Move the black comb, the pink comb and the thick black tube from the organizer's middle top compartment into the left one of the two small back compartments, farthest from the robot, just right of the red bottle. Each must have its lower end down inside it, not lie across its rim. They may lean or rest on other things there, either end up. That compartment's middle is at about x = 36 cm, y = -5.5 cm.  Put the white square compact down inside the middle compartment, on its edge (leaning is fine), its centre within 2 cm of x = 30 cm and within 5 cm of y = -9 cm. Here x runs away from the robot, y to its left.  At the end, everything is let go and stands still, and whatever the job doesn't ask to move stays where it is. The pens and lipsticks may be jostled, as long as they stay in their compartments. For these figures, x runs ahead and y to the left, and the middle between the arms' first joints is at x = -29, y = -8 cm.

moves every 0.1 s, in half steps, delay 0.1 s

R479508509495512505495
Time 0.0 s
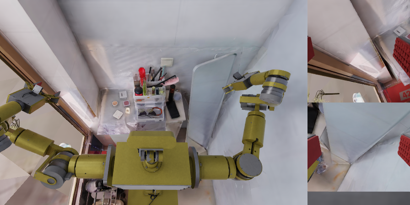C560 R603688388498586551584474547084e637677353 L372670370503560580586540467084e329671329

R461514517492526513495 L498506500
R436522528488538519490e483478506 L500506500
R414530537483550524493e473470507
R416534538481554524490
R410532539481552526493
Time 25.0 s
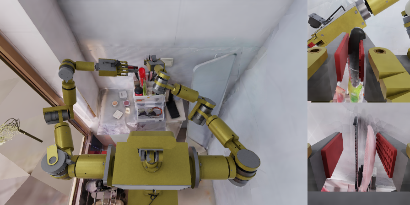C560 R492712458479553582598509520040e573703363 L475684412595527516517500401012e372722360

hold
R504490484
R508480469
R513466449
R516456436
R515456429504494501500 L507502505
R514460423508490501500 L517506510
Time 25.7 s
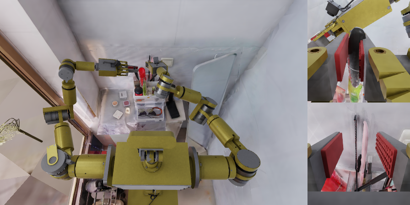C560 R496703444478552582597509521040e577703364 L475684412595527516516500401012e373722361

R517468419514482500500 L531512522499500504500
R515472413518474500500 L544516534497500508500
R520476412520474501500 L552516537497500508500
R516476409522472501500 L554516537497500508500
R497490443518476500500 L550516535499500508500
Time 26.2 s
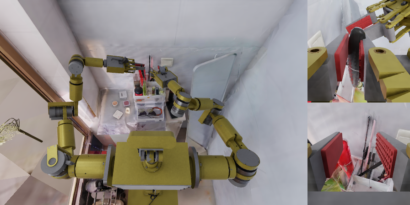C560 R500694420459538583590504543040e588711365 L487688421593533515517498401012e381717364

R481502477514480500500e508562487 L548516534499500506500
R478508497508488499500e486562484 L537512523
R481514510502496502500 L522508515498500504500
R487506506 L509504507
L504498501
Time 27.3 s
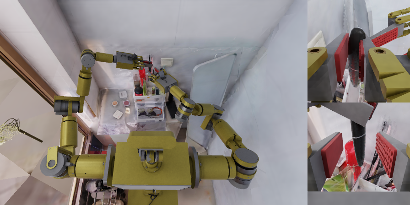C560 R494697422451532581586500552040e590722363 L495691427592536515517498402012e389712366

R482512528500500500495e472530486
R486510514
R493504507500500500495
R500500502500500500495
R500498500500500500490
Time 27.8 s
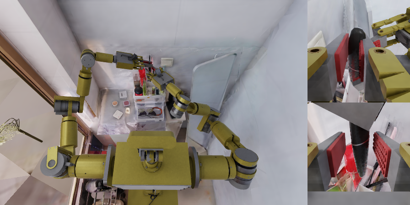C560 R491700427451532581585500552030e587726361 L495691427592536515517498402012e389712366

R500500500500500500490e487512494
R500500500500500500490e487514492
R498500498500500500490
R500500500500500500491
R500500500500500500491
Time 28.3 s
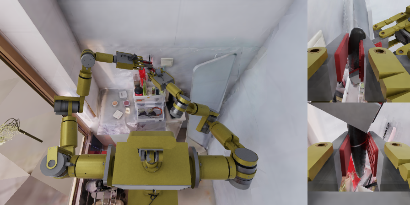C560 R491700427451532581586500552018e585727361 L495691427592536515517498402012e389712366

R500500500500500500495
R500500500500500500495 L500500500500500500516
R500500500500500500495 L500498500500500500516
R500500500500500500505 L500500500500500500514
hold
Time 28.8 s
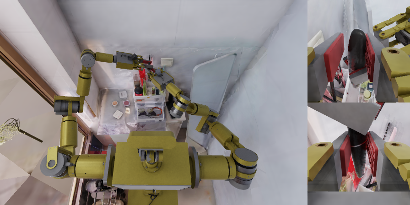C560 R491700427451532581586500552018e585727361 L495691427592536515517498401027e388711366

L478492497
L457482492
L425482486498496502509
L402484479497494506509
R499506506 L387516467490484517512
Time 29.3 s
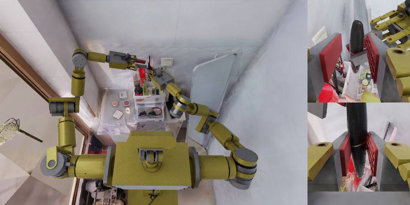C560 R491700427451532581585500552018e585728360 L480688423591539516519497402034e380711365

R500510512e497514494 L380548458483476526507
R503522521496502501500e499518492 L385558455482476530510
R502530529494502503500 L385564457482474530507
R502532531494500501500 L396578460482474530511
R504534533494502501500 L410588466480474532508
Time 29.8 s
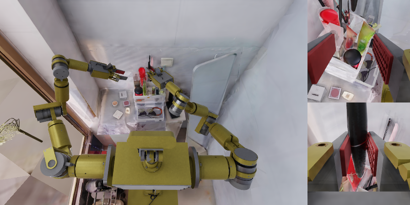C560 R490705432450533580585503552018e585731359 L449704411571565526544488411047e364712360

R504534533494502503500 L421602472480474532512
R502534531494502501500 L431612475480474532509
R502534531496502501500 L437622476478472533513
R498532528496502501500 L442626478478472533509e487520490
R495530524 L452628482480476530513e491526489
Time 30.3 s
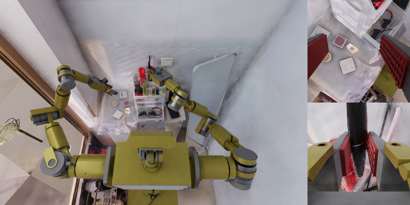C560 R490713440451536579586507550018e587733358 L432732404543587525567488427062e359716357

R491528521498500502500 L460626485482478528509
R489530521496500501500 L472628484483480526509
R489528521496502501500 L479628487485482522505
R489524519 L493626491488486517505
R488524517498500502500 L505628495490490513500
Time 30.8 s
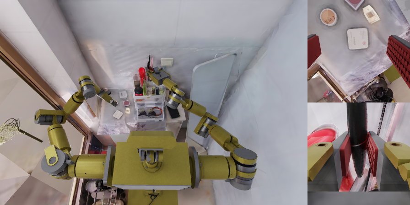C560 R488721446451538579586509549018e586735357 L424770401515598516583496444074e360726354

R491518511 L507622495490492513505
R500500500500500500500 L500500500500500500500
R500500500 L500500500500500500500
R511506506 L501530504
R506496497 L501518496
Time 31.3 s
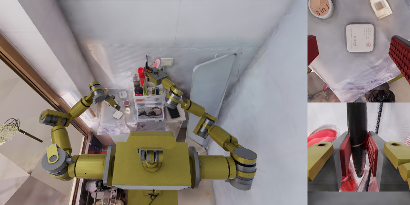C560 R486721447450537578586509550018e585736356 L425784401510599513585498447078e362732353

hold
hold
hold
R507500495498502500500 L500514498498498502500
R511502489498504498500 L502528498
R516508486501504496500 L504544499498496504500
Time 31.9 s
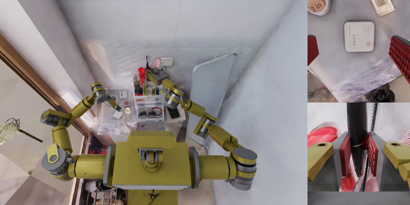C560 R487721445452538579587509549018e586736356 L425787401509599512585498448078e363734353

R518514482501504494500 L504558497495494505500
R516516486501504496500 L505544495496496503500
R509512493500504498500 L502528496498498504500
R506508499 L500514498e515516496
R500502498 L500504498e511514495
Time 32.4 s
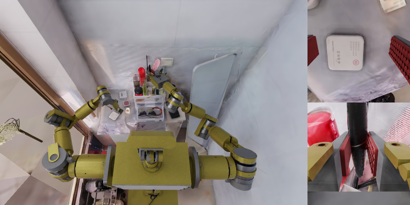C560 R491724443455539581589506546018e586738356 L425797401505599510587501451078e365737352

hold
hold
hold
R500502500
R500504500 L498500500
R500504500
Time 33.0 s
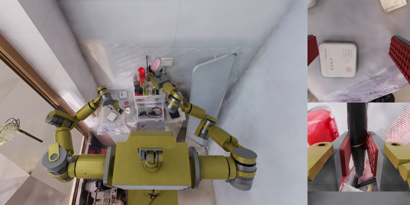C560 R491725442456539581589506546018e586738355 L426797401505599510587500451078e366739351

R500504500498500500500 L498500500
R500504502 L496500499
R500504502e493510493 Le507512495
R502504500e493512493 Le509514495
R500504500 L500500498
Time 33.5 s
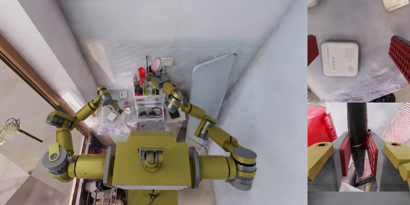C560 R491726443456540580589506546018e586739355 L425797401505599510587500451078e366740351

R500504500 L496500498
R498504500498498500500 L494500499
R498506500 L494500499
R500506500 L496498498
R502506500 L496500499
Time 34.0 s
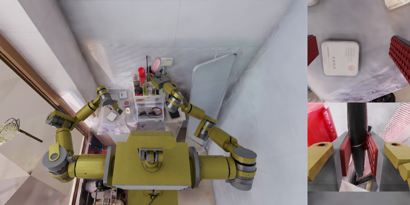C560 R491727443456541580589506546018e586740354 L424797400505599510587500451078e366740350

R500504500 L496500499
R500504500 L494500497
R500504500498500500500 L494500499
R500504500 L496500499
R500506502 L496500499
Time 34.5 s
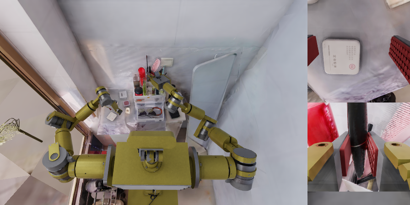C560 R491728443455541579588507546018e586740354 L423797400505599510587500451078e365740350

R500506502 L494498499
R500506500 L496498499
R500504500 L496500499
R500504500498500500500 L494500497
R500506500 L494500497
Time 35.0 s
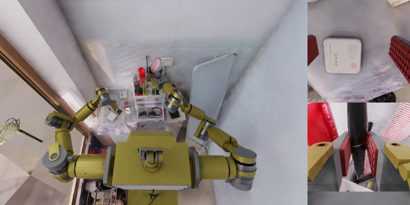C560 R491729443455542579588507546018e586740354 L423797400505599510587500451078e365740350

R500504500 L496500499
R500504500
R500504502 L496500499500502500500
R500504502 L494500499
R500506500498500500500 L494498499
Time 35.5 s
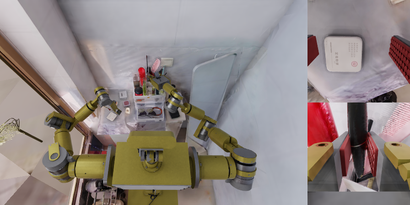C560 R491730443455542579588507546018e586741354 L422797399506599510587500450078e364741349

R500506500 L496500498
R500504500 L496500499
R500506500 L496500499
R500506500 L496500499
R500506500498500500500 L494500499
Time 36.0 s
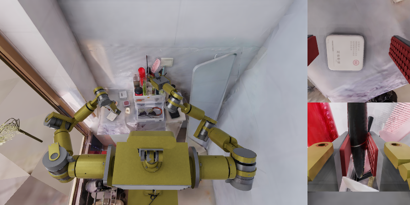C560 R491732443455543578588508546018e586741354 L421797399505599510587500450078e364741349

R500504502 L496500498
R500504500 L496500498
R500504500e495508493 L496500499
R500504500 L496500499
R500506500498500502500 L496500498
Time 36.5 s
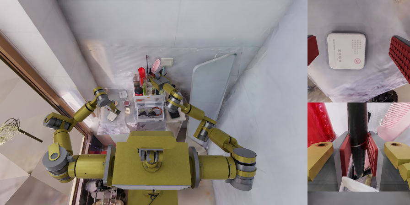C560 R492734443456544578589508546018e586742353 L420797399505599510587500451078e363741348

R500504500 L496500498
R500504500 L494500499
R500506500 L494500499
R500506502 L496500499
R500504502
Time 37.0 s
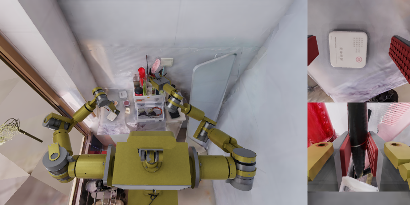C560 R491734443455544578588509546018e586743353 L419797398505599510587500450078e362741348

R500504500498500500500 L496500498
R500504500 L496500498
R498504500 L496500499
R500506500 L496500499
R500506500 L496500499
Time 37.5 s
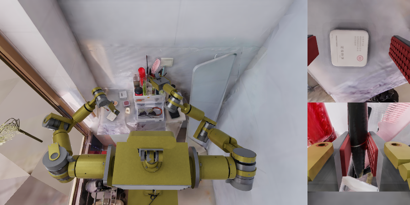C560 R491735443455545577588509546018e586743352 L418797398505599510587500450078e362741348

R500506500498500500500 L496500498
R500504500 L496500498
R500504500 L496500499
R500504500 L496500499
R500504502 L496500499
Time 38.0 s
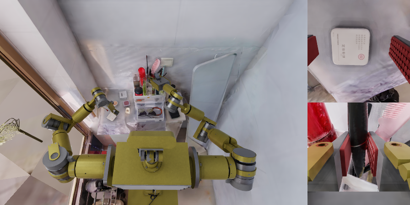C560 R491736443455545577588509546018e586743352 L418797398505599510587500450078e361741347

R500506502 L496500498
R500506500498498500500 L496500498
R500504500 L496500499
R500504500 L496500499498502498500
R500506500 L496500498
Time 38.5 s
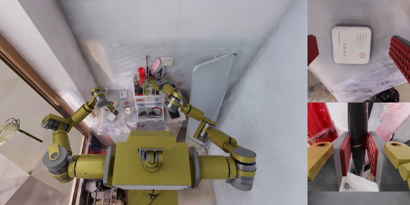C560 R491738443454546576588510546018e586743352 L417796397506599510586500449078e360741347

R500506500 L494500499
R500506500 L496500499
R500504500498500500500 L496500499
R502504502 L496500499
R500504502 L496500498
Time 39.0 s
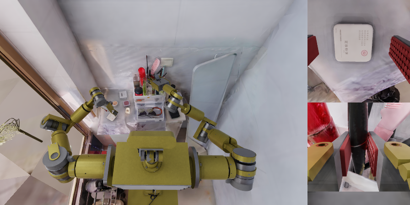C560 R491739443454547576588511546018e586744352 L416797397506599509586499450078e359741346

R500506500 L496500498
R500506500 L496500499
R500504500 L496500499
R500504500498500500500 L496500499
R500506500 L496500498
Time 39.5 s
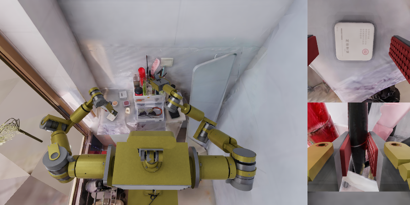C560 R491740443454547576588511546018e586744352 L415796397506599509586499450078e359741346

R500506500 L496500498
R500504500 L496500499
R500504500 L496500499
R500506502 L496500499
R500506502498500500500 L496500499
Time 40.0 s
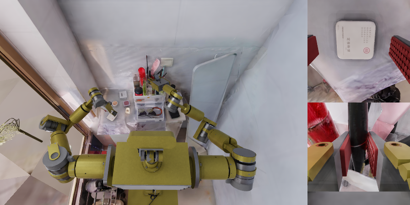C560 R491741443454547575588511546018e586744352 L414796397506599509586499450078e358741345

R502506500 L496500498
L496500498
hold
hold
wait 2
R500500500500500500514 L500512500
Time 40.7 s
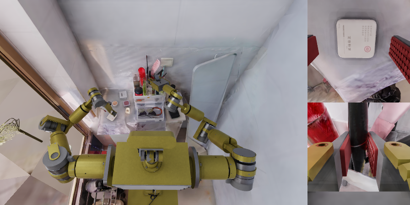C560 R491742444455548575588511546018e586744351 L414796396506599509586499450078e357742344

R500500500500500500507 L500522500
R500500500500500500506 L498530498502502502500
L499538496
R505494491 L501538496
R512486481 L498536498
